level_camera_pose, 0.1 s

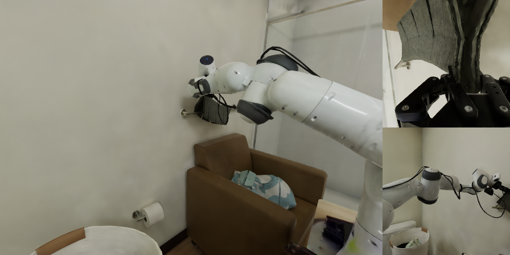R 90 44 1180, 5 51 86, -96 -22 18, 36. Camera 458, 0 24 97, 100 -1 0
R523511545505551586404478518036

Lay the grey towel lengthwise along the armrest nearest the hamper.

R525503538500557582401488509000
